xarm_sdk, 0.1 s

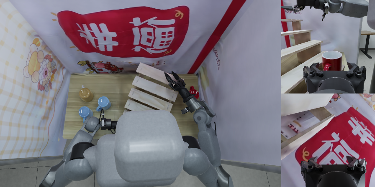R 429 -204 380, 87 50 0, -35 61 72, 89. L 182 -10 143, 0 -98 -21, -100 0 0, 88. Camera 23 -17 1331, 29 -2 -96, -6 -100 0
right.set_servo_cartesian([429.5, -203.6, 379.6, 90.1, 44.3, 119.8])
right.set_gripper_position(845)
left.set_servo_cartesian([182.3, -9.7, 142.9, 179.9, -77.6, -90.2])
left.set_gripper_position(841)

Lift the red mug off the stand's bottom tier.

right.set_servo_cartesian([429.5, -203.4, 379.6, 90.1, 44.4, 119.8])
right.set_gripper_position(850)
left.set_servo_cartesian([186.5, -22.1, 142.1, 180.8, -78.0, -90.6])
left.set_gripper_position(850)
